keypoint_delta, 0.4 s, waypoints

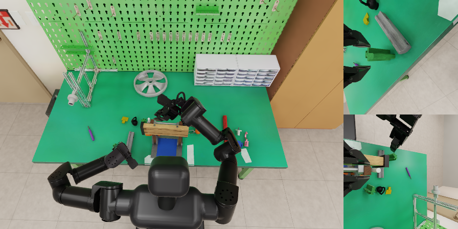R -94 1073 669, -73 67 8, 9 -2 100, 23. L -356 1290 551, -35 86 37, -72 1 -69, 39. Camera 1428, 0 84 54, 100 0 0

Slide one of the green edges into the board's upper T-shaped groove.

R500500500500500496500500505 L477541525501502495508501501
